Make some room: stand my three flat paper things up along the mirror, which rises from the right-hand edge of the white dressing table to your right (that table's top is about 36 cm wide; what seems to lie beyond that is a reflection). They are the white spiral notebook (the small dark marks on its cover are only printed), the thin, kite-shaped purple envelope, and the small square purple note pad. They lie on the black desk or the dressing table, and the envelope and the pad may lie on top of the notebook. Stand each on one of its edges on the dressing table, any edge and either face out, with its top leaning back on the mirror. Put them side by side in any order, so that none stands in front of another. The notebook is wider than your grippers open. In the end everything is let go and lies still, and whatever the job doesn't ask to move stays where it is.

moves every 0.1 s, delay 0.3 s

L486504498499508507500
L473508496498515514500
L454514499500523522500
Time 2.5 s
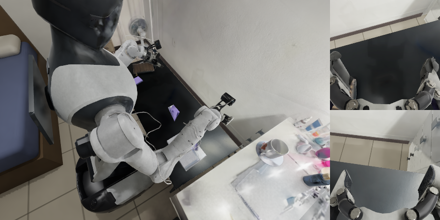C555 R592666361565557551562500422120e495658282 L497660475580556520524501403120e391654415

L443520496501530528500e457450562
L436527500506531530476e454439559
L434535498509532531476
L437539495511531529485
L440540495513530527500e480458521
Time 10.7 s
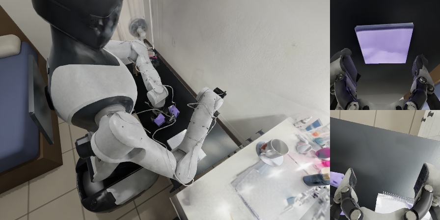C555 R573671366532588534568503427106e518642280 L492700371499600501425500434095e458616438

R454514465458505532493e516404580 L496475566492490487500
R452507477471506517495e507430556 L493480570491489488500
R452504491485507502500e502457527 L494479568490488488500
R451505503499502492500 L495479568490488488500
R440508511507499492500 L496479568490488488500
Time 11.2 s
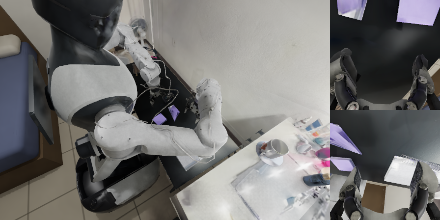C555 R542683361478597486572506431090e538604294 L491683397517598491434505425095e432601460

R436507513509500492500 L497478568490488487500e427485493
R435508513509500492500 L498478569490487487500e438487488
R440507510508499490500 L497479568489487487500
R440508510508501487500e484463549 L498479567489487487500
R452519505505501490500e485486543 L500482555491489489500
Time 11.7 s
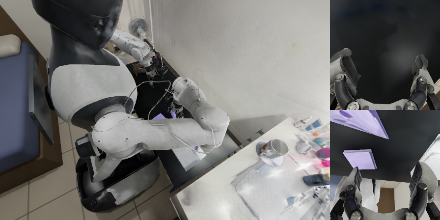C555 R514687365487599490567501425089e538594301 L488672433541589481449505414095e391591465

R466530500503500492500e488504536 L501485543493491491500
R483522496500499496500 L503491520495495495500
R494508496 L504495505497497497500
L506496495497499498500
L506496495497499498500
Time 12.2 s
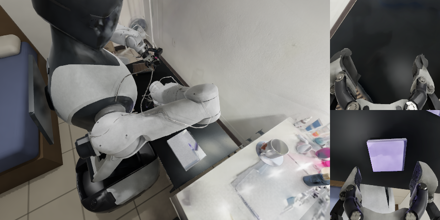C555 R494694369500600501566501425089e534585317 L485665461558579479463502407095e376586460

L506495495497499498500
L506495496497499497500
L504498497
L502499498
L501499499
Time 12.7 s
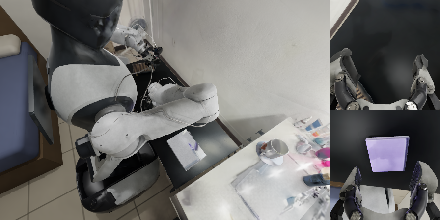C555 R493695369500600500566500425089e533586318 L486664461559578479464501407095e376586460

hold
hold
hold
hold
R500503499
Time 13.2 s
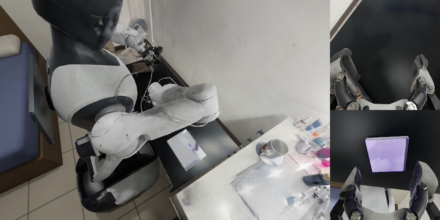C555 R494695369500600500566500425089e533586318 L486664461560577478465501406095e376586460

R500506499
R500507499e494490510
R499507500e492485514
R503506500
R502505500
R501506500e493490511
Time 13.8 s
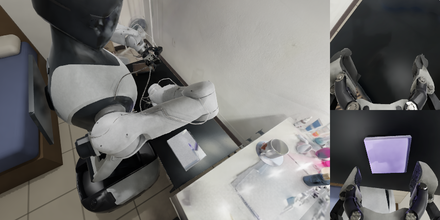C555 R493698368499600500566500425089e532585320 L486664461560577478465501406095e376586460

R500507500e490487515
R504505500
R503505501
R501506501e492494510
R500506501e491492512
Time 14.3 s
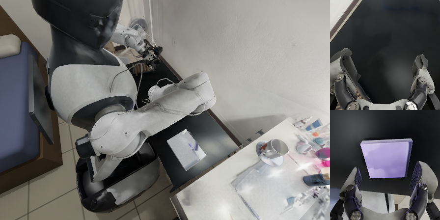C555 R493701368500600500566500425089e529581326 L486664461560577478465501406095e376586460

R503504500
R502504501
R500504501
R500500500
hold
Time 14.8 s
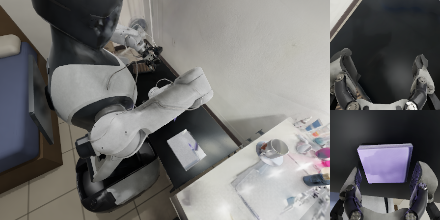C555 R493703368500600500566500425089e526580329 L486664461560577478465501406095e376586460

R500499500
R500498500
hold
hold
hold
R499498500500500500494
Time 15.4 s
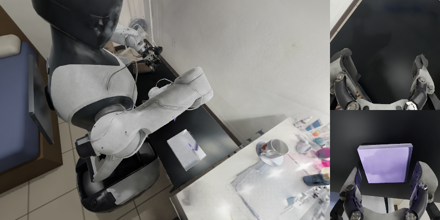C555 R493703368500600500566499425089e526579329 L486664461560577478465501406095e376586460

R500496500500500500494
R500497500500500500487
R500498500500500500487e496494503
R499499500500500500487e496495504
R500500499500500500487
R500501499500500500487
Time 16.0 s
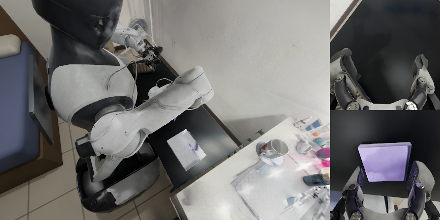C555 R493702368500600500566500425077e526579329 L486664461560577478465501406095e376586460

R500501499500500500487
R500500499499500500494
R500500499499500500494
R500498499500500500494
R500495500500500500504
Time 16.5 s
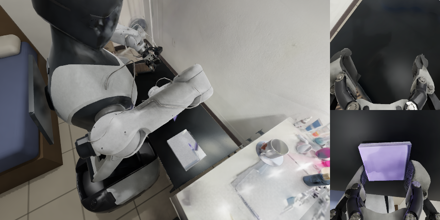C555 R493702368500600500566500425069e525577330 L486664461560577478465501406095e376586460

R501478500
R502462500e494464491
R515464481502508498500e502462472
R529472460503514496500
R536482444502518496500
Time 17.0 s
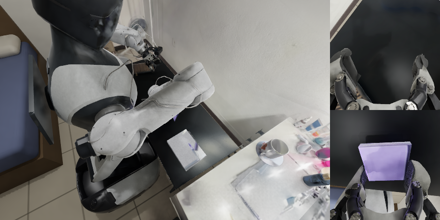C555 R493697366500600499566499425069e526573327 L486664461560577478465501406095e376586460

R538487441502520496500
R538489439502521495500
R538490439503520494500
R537491439503520492500
R538491439502521491500e490494428
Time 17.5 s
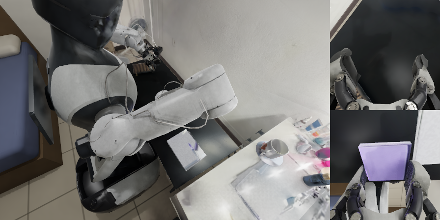C555 R509686344507600502542499409069e530560303 L486664461560577478465501406095e376586460

R537491439501521490500e484497430
R537492440502521490500
R537494440501521489500
R540494439500521487500
R539494439498520486500
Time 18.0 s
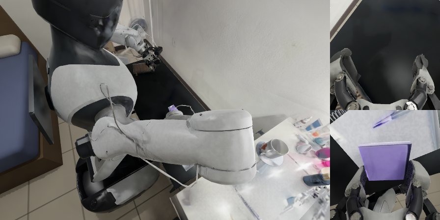C555 R529682312523597500507499400069e526555270 L486664461560577478465501406095e376586460

R541494437496521485500
R540496437495521484500
R540497437494520484500
R538498438493520484500
R539498438491520483500
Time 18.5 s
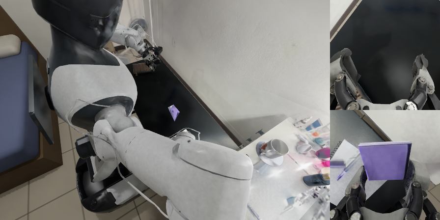C555 R549680281544588485471499404069e517554255 L486664461560577478465501406095e376586460

R537501438489520484500e513525496
R538501438488520484500e515530498
R539501438486520484500
R538502438485520484500
R537504439483519485500
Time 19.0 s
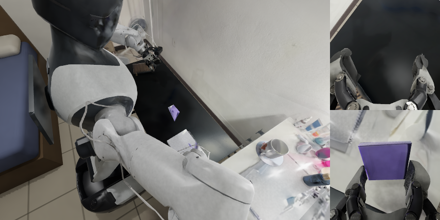C555 R567678252557570457441499420069e519561250 L486664461560577478465501406095e376586460

R536505438481520486500
R529510448487513491500e520540521
R524514459493506496500e513529518
R519512468497502499500
R516511473
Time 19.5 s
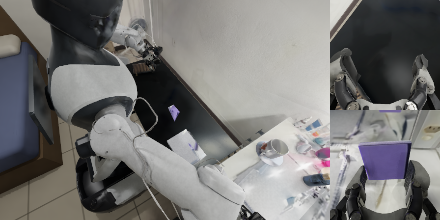C555 R588679218549534420415500448069e528585251 L486664461560577478465501406095e376586460

R509506485
R504500496
R504499502
R503499502
R503499501
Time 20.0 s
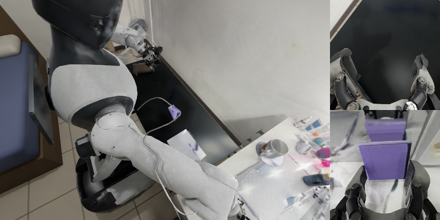C555 R594685204547530417413499451069e531594255 L486664461560577478465501406095e376586460

R502499501
R502499501
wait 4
R502501498
R503502495
R502503495
R501503495
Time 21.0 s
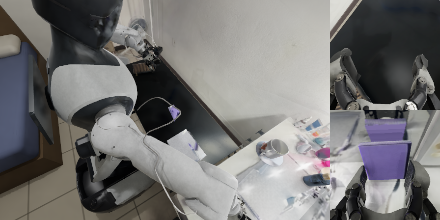C555 R596685205547530417413500451069e531594256 L486664461560577478465501406095e376586460

R502503495
R502503495
R501504496
R501505496
R500505497
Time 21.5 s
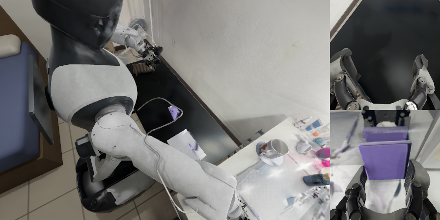C555 R597686202547530417413500451069e531596256 L486664461560577478465501406095e376586460

R500505498
R499505499
R498507500
R500500500500500500500
R500500500
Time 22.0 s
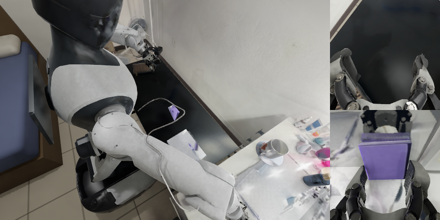C555 R598687201548529417413500450069e532598257 L486664461560577478465501406095e376586460

hold
R498501498
R498501498499500500517
R498501498499500500517
R499500499500500500511
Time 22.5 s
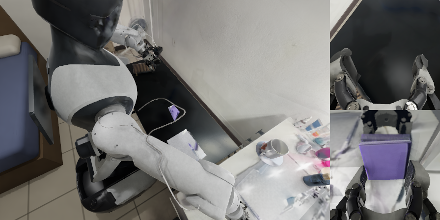C555 R599687201548529417413501450069e532598258 L486664461560577478465501406095e376586460

hold
hold
hold
hold
hold
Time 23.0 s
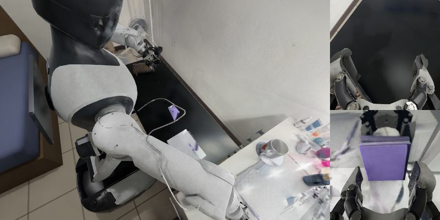C555 R599687201548528417413501450085e532598257 L486664461560577478465501406095e376586460

hold
R496498507
R493496514
R488490524
R484484530
R485485529
R488487526
R493492515
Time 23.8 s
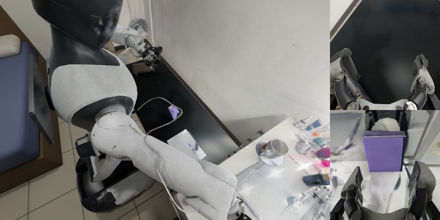C555 R594684207548527417413500450085e531595256 L486664461560577478465501406095e376586460

R498498506
R500499500
hold
hold
R494499514503501502500
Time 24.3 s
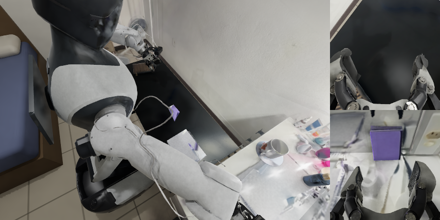C555 R590680216548528417413501450085e530589255 L486664461560577478465501406095e376586460

R488499529505502503500
R483498550509502504500
R479497563512501506500
R479497570513501506500
R478497571513501506500e509479524
R478498571513501506500e511478530
R479496570512500506500
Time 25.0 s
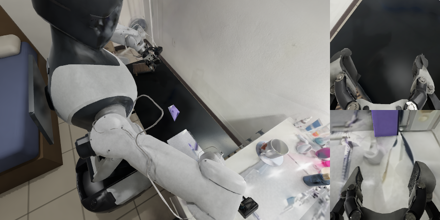C555 R580679235541543420411500454085e530583256 L486664461560577478465501406095e376586460

R478498570512501505500
R477499570513501505500
R476501570513501506500e507486536
R476501570513501506500e506486539
R478499570512500504500
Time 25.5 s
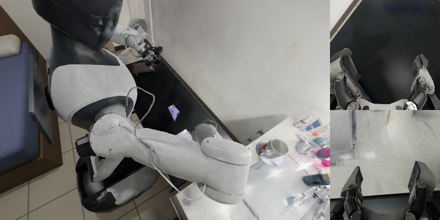C555 R567679270532564430409499458085e534576267 L486664461560577478465501406095e376586460

R476502569512501505500
R475504569513501506500
R476504570513502505500
R475505569513502505500
R473507570513502506500
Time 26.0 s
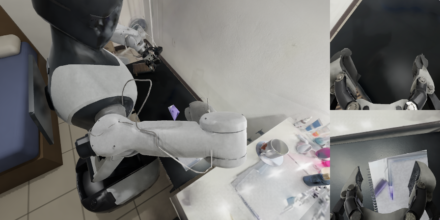C555 R553680305521581446408498461085e537574282 L486664461560577478465501406095e376586460

R473508569514503506500
R472508569514503506500
R472508568513502506500
R472509569513502505500
R472509569513502505500
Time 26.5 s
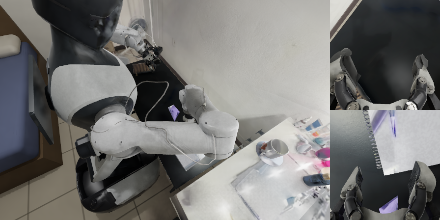C555 R541682336512592463407498464085e539586290 L486664461560577478465501406095e376586460

R472509568513502505500
R473509567513503505500
R474510566513503505500e486537530
R482519544508502504500e487541518
R486530521504501504500
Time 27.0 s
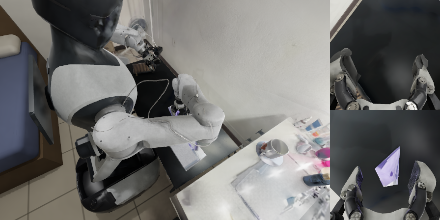C555 R526687374501599488405497468085e537599306 L486664461560577478465501406095e376586460

R495520507
R498507502
hold
hold
hold
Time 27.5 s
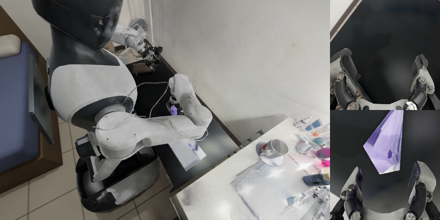C555 R519696389497600499405496470085e532611314 L486664461560577478465501406095e376586460

hold
R501503500500499500500
R501506500500498500500
R501506500
R501506500500498499500e497511499
R501507500e497512498
R498506500
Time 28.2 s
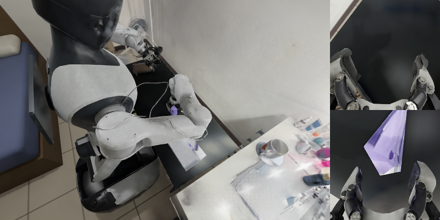C555 R520697390497600499405496468085e532612315 L486664461560577478465501406095e376586460

R500505500500499501500
R500506501
R500505500
R500505499
R501505500
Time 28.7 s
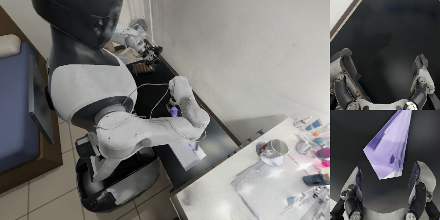C555 R520700390497600499406497465085e531615314 L486664461560577478465501406095e376586460

R500505500
R499505500e497508499
R500505500e497508498
R499504500
R500500500
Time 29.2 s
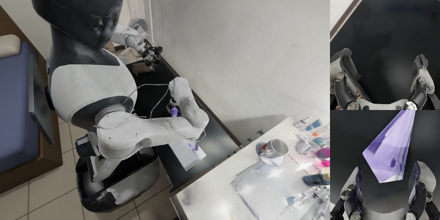C555 R520702390497600499406497465085e530616315 L486664461560577478465501406095e376586460

hold
R500499500
hold
R500498500500500500494
R500496500500500500494
R500497500500500500487
R500498500500500500487
R500499500500500500487
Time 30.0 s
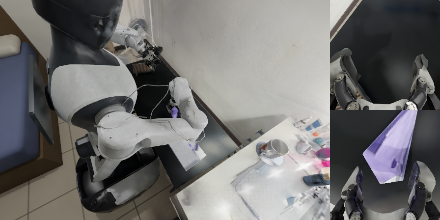C555 R520703390497600499406497465083e530618315 L486664461560577478465501406095e376586460

R500499500500500500487
R500499500501500500487
R500499500500500500487
R500499500500500500487
R500499501500500500494
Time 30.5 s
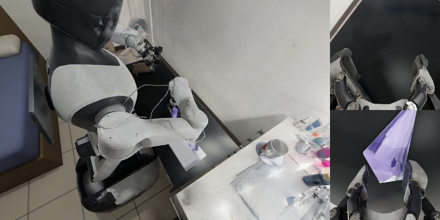C555 R520702390497600499406497465059e530618315 L486664461560577478465501406095e376586460

R500499501500500500494
R500499501500500500494
R500497500500500500504
R501494500
R501479499
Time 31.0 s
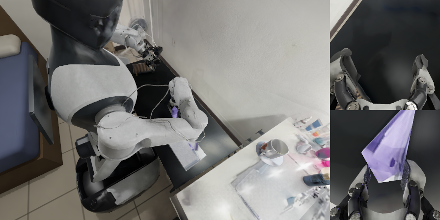C555 R520702390497600499406497465056e530617314 L486664461560577478465501406095e376586460

R501466499
R513466480497500497500
R524472459492500495500
R532481445489500494500
R533487441489500493500
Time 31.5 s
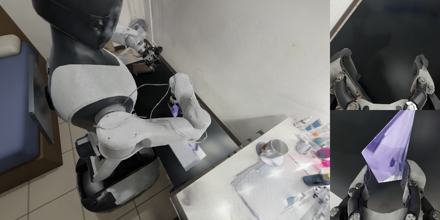C555 R521693388498600497406497465056e532613312 L486664461560577478465501406095e376586460

R534490438488500493500
R535490437487500493500
R537490437487500492500
R536490437488500492500
R535491437488499492500
